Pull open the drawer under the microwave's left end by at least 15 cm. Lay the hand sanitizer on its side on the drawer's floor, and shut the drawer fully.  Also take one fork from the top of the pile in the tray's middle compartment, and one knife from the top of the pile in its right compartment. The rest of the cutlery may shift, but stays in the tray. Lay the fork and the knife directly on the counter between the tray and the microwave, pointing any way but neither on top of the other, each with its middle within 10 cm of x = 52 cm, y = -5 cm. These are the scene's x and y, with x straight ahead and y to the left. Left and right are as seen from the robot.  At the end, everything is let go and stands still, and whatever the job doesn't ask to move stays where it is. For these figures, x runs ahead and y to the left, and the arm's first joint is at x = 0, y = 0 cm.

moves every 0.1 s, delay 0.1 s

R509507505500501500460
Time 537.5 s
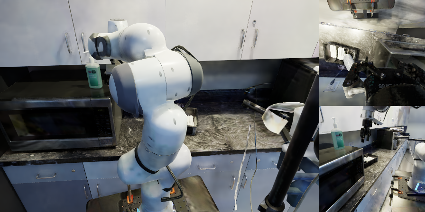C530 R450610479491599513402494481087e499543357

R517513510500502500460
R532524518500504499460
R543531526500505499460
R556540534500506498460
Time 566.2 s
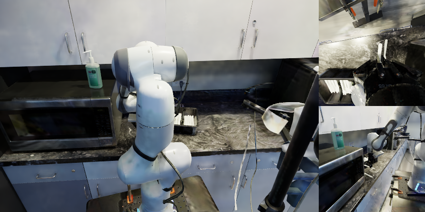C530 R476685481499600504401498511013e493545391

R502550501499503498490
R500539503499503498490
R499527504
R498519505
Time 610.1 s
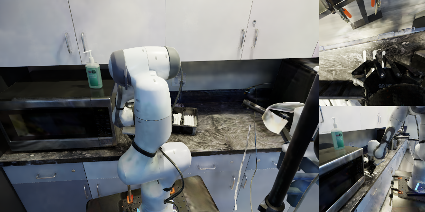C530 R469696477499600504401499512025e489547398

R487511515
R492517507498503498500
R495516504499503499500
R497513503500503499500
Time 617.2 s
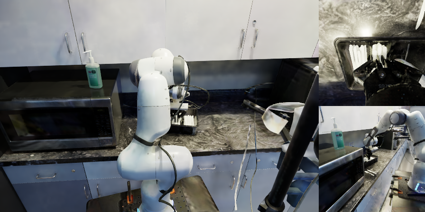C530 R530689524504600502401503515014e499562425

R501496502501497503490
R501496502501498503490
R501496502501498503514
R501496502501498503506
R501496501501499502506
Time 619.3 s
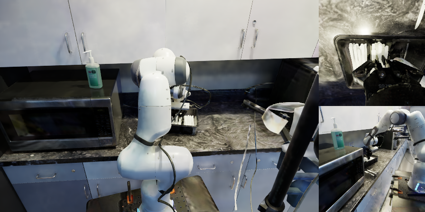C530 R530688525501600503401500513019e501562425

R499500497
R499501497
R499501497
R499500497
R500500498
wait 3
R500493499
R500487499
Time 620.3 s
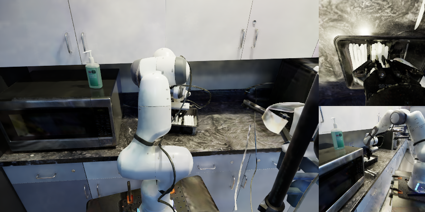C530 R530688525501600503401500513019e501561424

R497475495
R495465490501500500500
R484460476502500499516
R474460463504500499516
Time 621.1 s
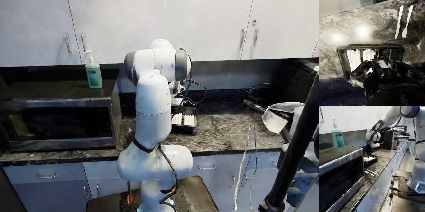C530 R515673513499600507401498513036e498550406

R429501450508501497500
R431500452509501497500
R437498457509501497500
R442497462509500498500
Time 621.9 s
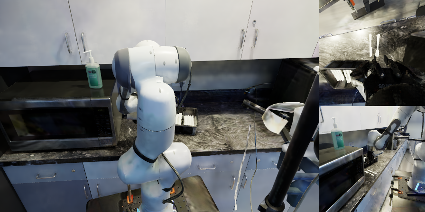C530 R477675487502599517401500513035e495543384

R499496505504500499500
R501497508503500499500
R501497509503500499500
R501497509503500499500
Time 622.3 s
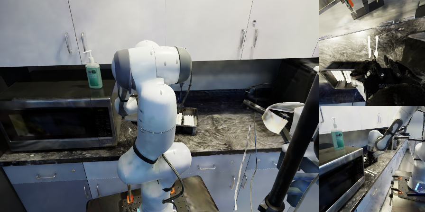C530 R475674486502598518401500513035e495542382

R501498508
R501499506
R501500504
R501500503
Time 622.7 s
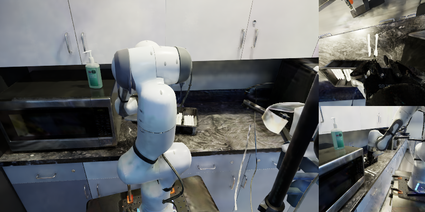C530 R475674487503598520401500513035e496542382

R501501502
R500501502
R499501502
R499501502
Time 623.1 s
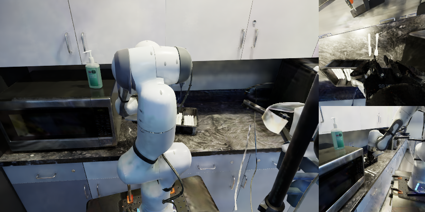C530 R476674487503598520401500513035e496542382

R499501502
R499501502
hold
hold
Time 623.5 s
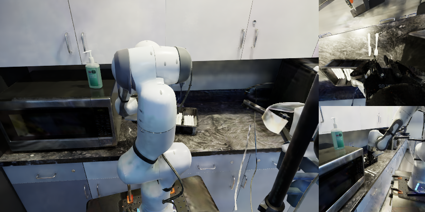C530 R475673488503598521401500513035e495543382

hold
hold
hold
hold
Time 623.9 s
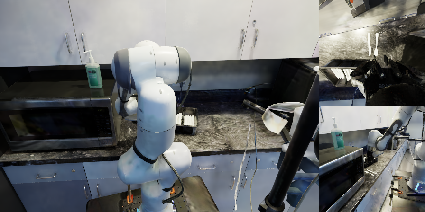C530 R475674488503598520401500513035e495543383

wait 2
R495500488501497498500
R490501477502495497500
R482503458504490494500
R477503442506487493500
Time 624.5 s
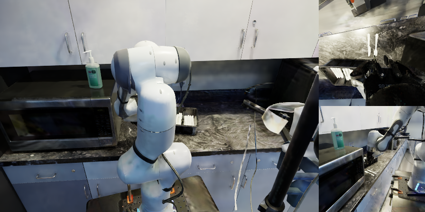C530 R473675486505598521401503510035e495543381

R472502425508483491500
R469500414509481490500
R464501412510478488500
R460502414511477487500
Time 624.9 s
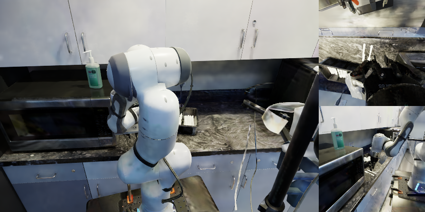C530 R460678465511595528402515489035e493542370

R452507425512476486500
R445512434513475485500
R437518450512475485500
R432522463511476484500
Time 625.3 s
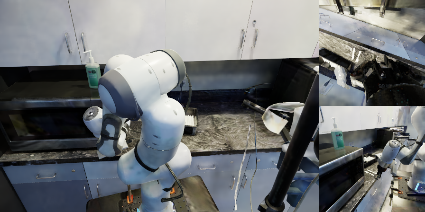C530 R443681445514590541409529469035e490543359

R425526479510477484500
R417531489508478485500
R409536492505480486500
R405542492502481487500
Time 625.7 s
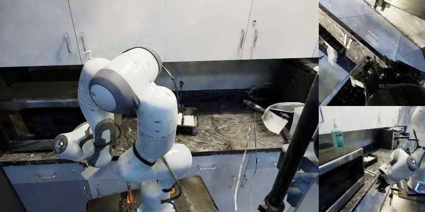C530 R422685437515578561428551453035e480544370

R406551487500481486500e434558629
R411561479500481483500e422571604
R416565478502480480500
R417559483505479479500
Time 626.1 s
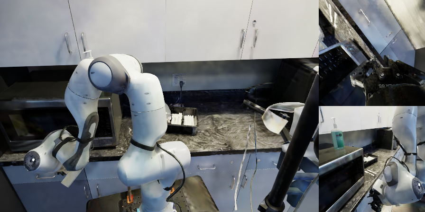C530 R393693435508573568444560443035e465555401

R416553488507477478500
R415547492509477478500
R415544494510476478500
R414542493511476478500
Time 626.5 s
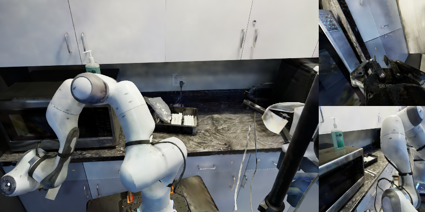C530 R366706429503568574468570437035e444576410

R421542501511478480500e444570474
R427543509511481482500e452568472
R444541522509485485500
R456539531507489488500
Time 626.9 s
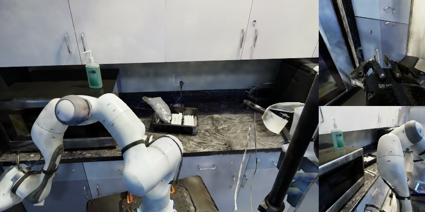C530 R343718429496561579492579439035e429594407

R471533532505493491500
R479528530503494493500
R484520522502495494500
R487514514501495495500
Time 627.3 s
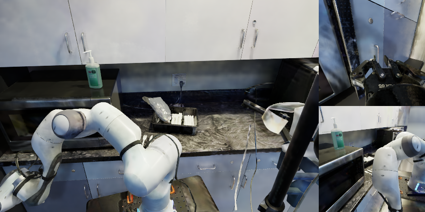C530 R336727439496558581498581442035e425607406

R489508506501495495500
R492504501501495496500
R493502498501495496500
R494501497501495496500
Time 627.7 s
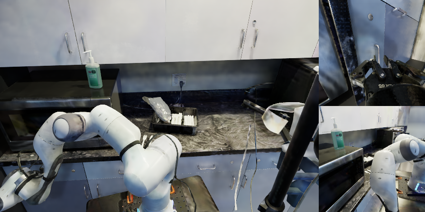C530 R335730442497558581498581442035e424611406

R495500497501495496500
R495500497502495496500
R496500497502496496500
R497500498502497497500
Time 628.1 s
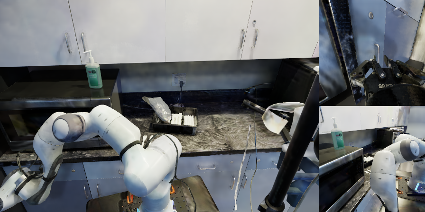C530 R334730442496558581501581442035e424611406

R498500499
hold
hold
R502501501
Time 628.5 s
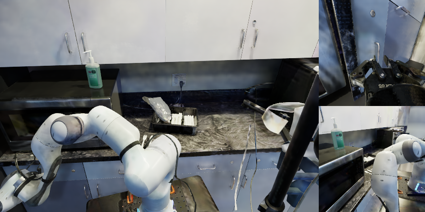C530 R333730441495557582505582444035e423611404

R502501500
R502501499
R502501499
R502501499
R502501499
R502501499
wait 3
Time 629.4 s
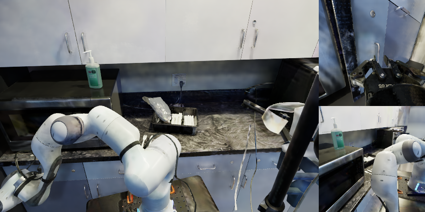C530 R333730441495557582505582443035e423611404

hold
R500502503
R499505507
R498509513
R497513519
R496516522
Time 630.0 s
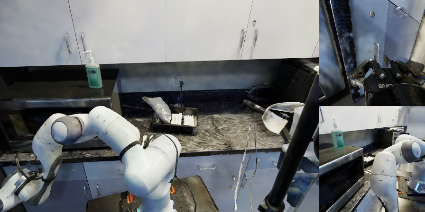C530 R333732443496558582504582442035e423613405

R495517523
R494514520
R492511516
R492506511501498501500
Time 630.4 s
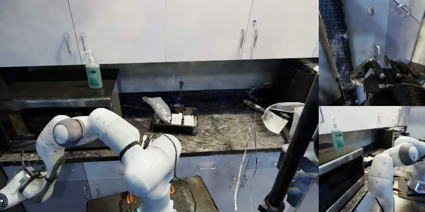C530 R334736448497559581503581441035e423616406

R492502507502497501500
R493500505502497501464
R494499504502497501464
R494499504502497501468
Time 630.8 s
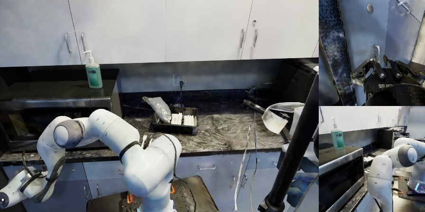C530 R333737450498559580503580441027e423618407

R495499504502497500477
R496500503502498500486
R497501501501498500491
R497501501501498500491
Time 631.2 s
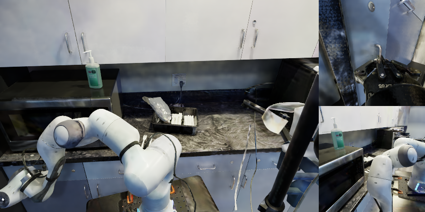C530 R333737450497559581503581441008e423618406

R497501501501498500491
R497501501
R497501501
R497501501
R497501501
R498501492
R499501484
R500500469
R501500454
R502499435
R503499418
R504498407
R504498402
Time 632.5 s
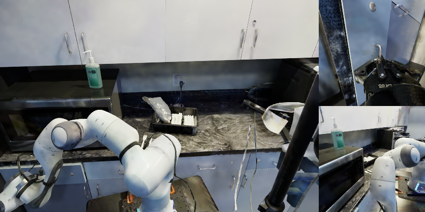C530 R333736441497557582504582443008e422617403

R504498402498499502491e487488458
R504498405498499502491e488489458
R504497409497499503491
R503497413498498503491
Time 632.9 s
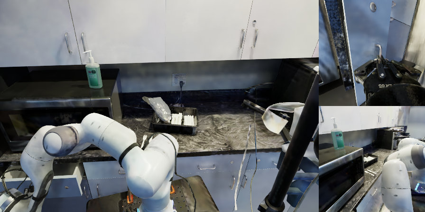C530 R335736415498556583505583444008e418616392

R503497416497499503491
R503497419498499503491
R502496426498499503491
R502496433498500503491
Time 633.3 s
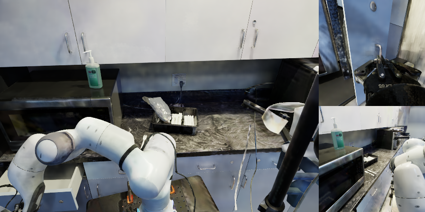C530 R336736398496557582506582443008e416616384

R501496444
R500496454e498503473
R499496469e498502479
R499496481
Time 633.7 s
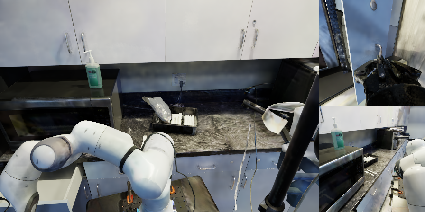C530 R337736383494558581506581442008e415616378

R498496489501502502491
R498496493501502502491
R498496494501502502491
R498496494501502502491
R498496494501502502491
R498496494501502502491
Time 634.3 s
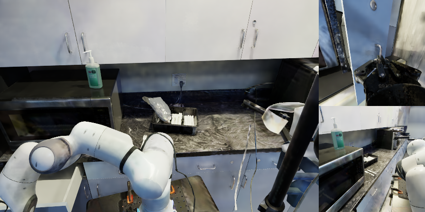C530 R337736381495559581506581442008e415617376

R498496494
R498496494
R498496494501502502525
R498496494501502502525
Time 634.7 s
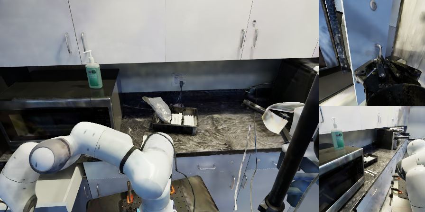C530 R337736381495559581506581442009e415617376

R498496494501501502524
R502498497501502501515
R505500501501502500506
R506501505
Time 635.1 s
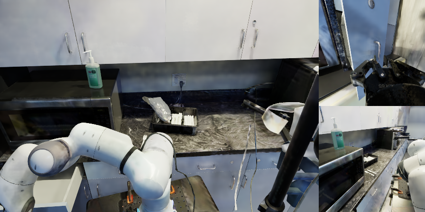C530 R335735378494559581504581441034e415617374

R505500506
R504499505
R502499502
hold
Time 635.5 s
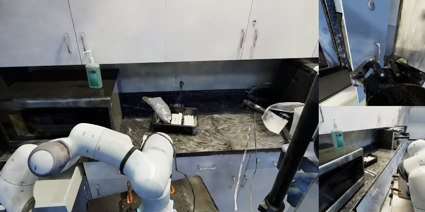C530 R336735379495558581503582442034e415617374

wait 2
R501495493
R502490486
R503477478
R504464472501500501500
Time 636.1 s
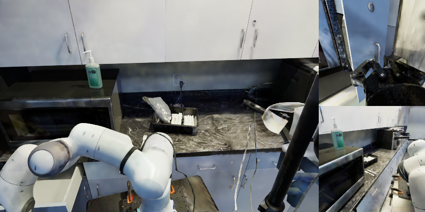C530 R337734378496558581503581442034e415616374

R507440482502502505500
R511421494503503508500
R516408511503504510500
R522402523503504512500
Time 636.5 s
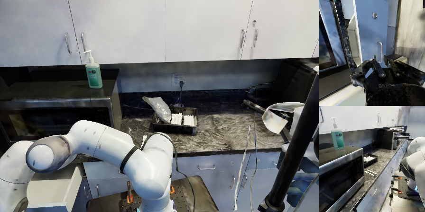C530 R337720372497557582497582443034e416609372

R529404536503506514540e536406524
R535408545504506516540e544407523
R540413551505507517540
R542418554505507519540
